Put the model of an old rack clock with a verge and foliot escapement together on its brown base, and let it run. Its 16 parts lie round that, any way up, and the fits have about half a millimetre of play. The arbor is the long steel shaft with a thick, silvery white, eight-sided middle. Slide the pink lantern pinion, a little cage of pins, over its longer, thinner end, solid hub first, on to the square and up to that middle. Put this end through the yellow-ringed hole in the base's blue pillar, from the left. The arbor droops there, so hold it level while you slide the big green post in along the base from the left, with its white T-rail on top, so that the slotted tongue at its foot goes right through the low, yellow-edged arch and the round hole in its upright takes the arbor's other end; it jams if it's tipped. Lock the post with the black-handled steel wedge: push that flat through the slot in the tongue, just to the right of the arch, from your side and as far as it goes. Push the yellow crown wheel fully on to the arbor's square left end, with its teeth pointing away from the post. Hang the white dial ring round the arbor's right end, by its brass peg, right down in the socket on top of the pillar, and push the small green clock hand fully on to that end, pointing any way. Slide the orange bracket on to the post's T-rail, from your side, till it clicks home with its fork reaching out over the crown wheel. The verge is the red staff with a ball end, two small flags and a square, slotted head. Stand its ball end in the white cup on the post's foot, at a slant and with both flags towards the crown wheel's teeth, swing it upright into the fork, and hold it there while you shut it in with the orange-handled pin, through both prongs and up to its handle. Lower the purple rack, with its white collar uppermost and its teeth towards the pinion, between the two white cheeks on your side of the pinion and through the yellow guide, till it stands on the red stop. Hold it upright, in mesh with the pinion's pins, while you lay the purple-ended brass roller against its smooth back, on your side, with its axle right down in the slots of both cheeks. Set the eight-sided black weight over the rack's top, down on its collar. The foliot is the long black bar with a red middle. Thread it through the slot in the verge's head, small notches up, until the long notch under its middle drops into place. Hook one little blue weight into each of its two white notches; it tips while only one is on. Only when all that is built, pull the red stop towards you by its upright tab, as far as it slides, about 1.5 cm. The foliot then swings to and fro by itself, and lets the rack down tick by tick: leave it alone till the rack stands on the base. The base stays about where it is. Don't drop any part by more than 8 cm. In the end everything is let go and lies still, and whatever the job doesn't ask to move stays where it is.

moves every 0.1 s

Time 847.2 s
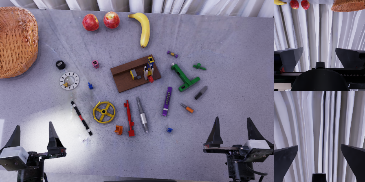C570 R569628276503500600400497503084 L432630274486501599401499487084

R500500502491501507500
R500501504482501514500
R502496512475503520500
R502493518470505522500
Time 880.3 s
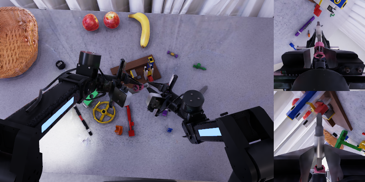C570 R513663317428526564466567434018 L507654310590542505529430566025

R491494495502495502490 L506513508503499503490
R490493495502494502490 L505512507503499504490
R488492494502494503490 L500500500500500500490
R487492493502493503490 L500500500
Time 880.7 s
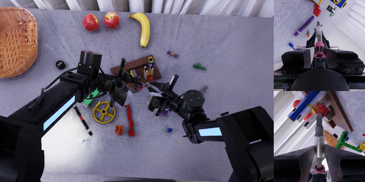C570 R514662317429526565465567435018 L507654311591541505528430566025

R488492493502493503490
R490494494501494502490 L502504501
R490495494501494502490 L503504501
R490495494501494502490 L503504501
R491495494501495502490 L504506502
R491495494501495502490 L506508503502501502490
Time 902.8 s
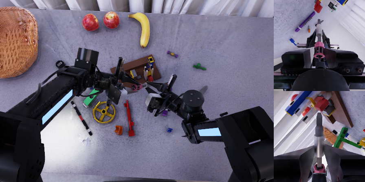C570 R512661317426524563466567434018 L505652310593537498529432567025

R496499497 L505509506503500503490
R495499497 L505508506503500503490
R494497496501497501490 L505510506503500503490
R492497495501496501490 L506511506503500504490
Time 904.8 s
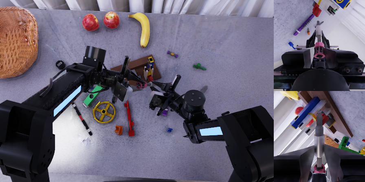C570 R517665319433530568463566435018 L510656313593537495531432566025

R477485488505488504490 L505513505505499506490
R477485488505488504490 L504513505504499506490
R477485488505488504490 L505513505505499506490
R477485488505487505490 L504513505505499506490
R477485488505487504490 L504513505505498506490
R477485488505487504490 L504510504503500504490
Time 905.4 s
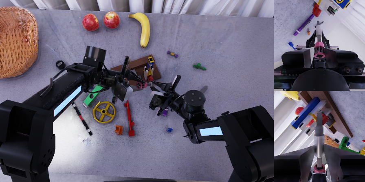C570 R517665319433530568463566435018 L510656313593537495531431566025

R477485488505487505490 L504507503502501503490
R476484488505487505490 L504504502501501501490
R476485488505487504490 L506507502502501502490
R476486487504487504490 L507511503502502503490
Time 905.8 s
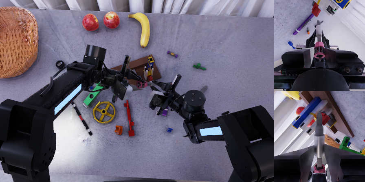C570 R517664319433529569462566435018 L510656313593536494531432566025

R476486487504487504490 L508512504503502503490
R475486486504486504490 L509513503504502504490
R475485486504486504490 L510515504504501505490
R474484486505485505490 L510515504504501505490
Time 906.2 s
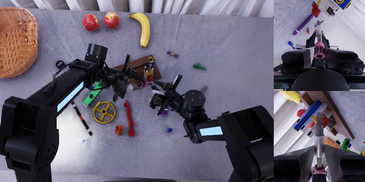C570 R518665320435531570461566435018 L511657314593536492532433567025

R473484485505485505490 L511516504505502505490
R471482485506484505490 L511517504505502506490
R470482484506483505490 L510517504505501506490
R468482483506482505490 L510518504505501506490
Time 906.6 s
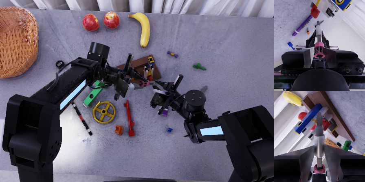C570 R519666320437531571460566436018 L512657315593535490533433566025

R467481483506482506490 L511519504505501506490
R466480482506481506490 L512520504505501506490
R465480482506481506490 L512520504505500507490
R464479481507480506490 L513521505506500507490
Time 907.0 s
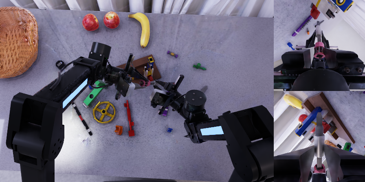C570 R521667320439533572460565436018 L513658316593534489533433567025

R463478481507480507490 L513521505506500507490
R462477481507479507490 L513521505506500507490
R460476481507478507490 L513522504506500507490
R460476480508478507490 L512520504506500507490
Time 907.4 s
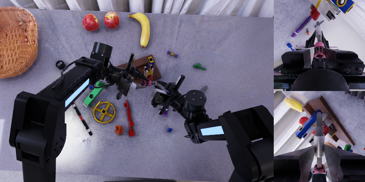C570 R522668321441534573459565436018 L514659316593534489532433567025

R459474480508477508490 L511519504507500508490
R458473480509477508490 L511518503507500508490
R458474480508477508490 L510519503506499508490
R457474480508477508490 L510519503506499508490
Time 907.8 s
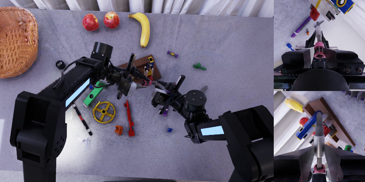C570 R522668321441534573459565436018 L514659316593534489532433567025

R457474480508477508490 L510519503507500508490
R458473480509477508490 L510519503507500508490
R457473480509477508490 L510519503507499508490
R457473480509477508490 L504508501504500504490
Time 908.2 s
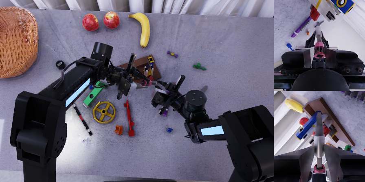C570 R522668321441534573459565436018 L514659316593534489532433567025

R457473480509477508490 L497497499501501500490
R457473480509477508490 L495496498
R461477480507478507490 L496498498502500502490
R466481481505480506490 L498499499504500504490
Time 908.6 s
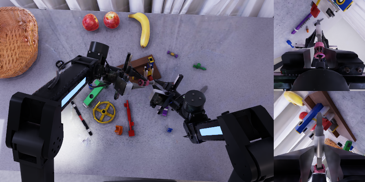C570 R519665320437530572460566437018 L511657315594532488531434568025

R468483481505481505490 L496498498504500504490
R470484482505482505490 L494496498503501503490
R472486483504483504490 L493495498503501502490
R475488484504485504490 L493495498503501502490
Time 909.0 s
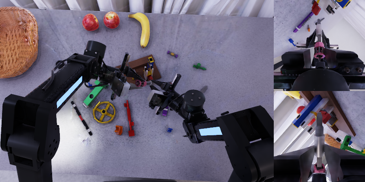C570 R516663319433528569461566436018 L509655314593534487533434567025

R478490486503487503490 L493495498503501502490
R481492487503488502490 L493496498503503503490
R484493488502489502490 L493496498504505504490
R486495489502491501490 L494497500504505503490
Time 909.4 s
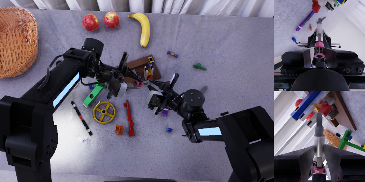C570 R514661318429525566463567435018 L507652313591538485538433564025

R488499489501492500490 L495499502503505502490
R490500490501493500490 L497500503502503500490
R491500491501493500490 L498500503
R491500491500494500490 L498500504
